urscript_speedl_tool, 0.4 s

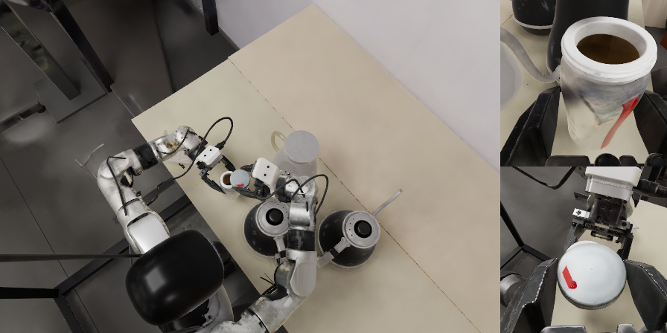R -22 795 267, -86 41 30, 33 1 94, 50. L -56 866 279, 70 38 -60, -65 -1 -76, 50. Camera 996, 0 94 35, 100 0 0

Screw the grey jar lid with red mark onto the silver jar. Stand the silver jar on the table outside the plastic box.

speedl(in_tool([0.007, -0.001, 0.056, 0.00, 0.00, 0.00]), a=5) # right
rq_move(228) # right
speedl(in_tool([0.000, 0.000, 0.000, 0.00, 0.00, 0.00]), a=5) # left
rq_move(233) # left
